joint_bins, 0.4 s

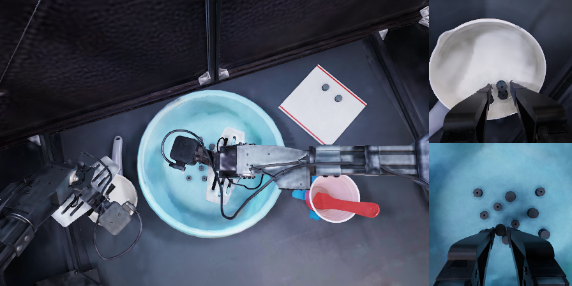R joints -21 40 -24 -3 60 15, 213 68 35, 13 20 -97, 83 -56 0, 15. L joints 60 4 39 -1 56 116, 233 334 21, -14 7 -99, -54 83 13, 21. Camera 132 98 751, 19 -6 -98, -31 -95 0

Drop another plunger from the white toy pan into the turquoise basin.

128 129 127 127 128 129 126 128 128 128 128 128 128 92
